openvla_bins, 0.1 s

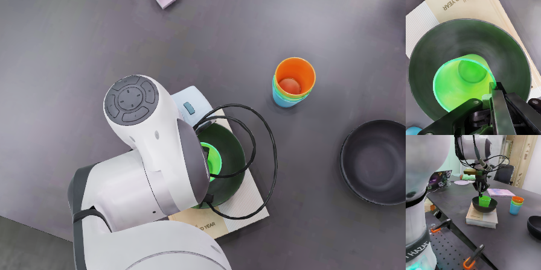R -42 43 943, 13 24 96, -97 -15 17, 3. Camera 1061, 0 -22 -98

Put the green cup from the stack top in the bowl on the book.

129 128 127 128 128 128 89
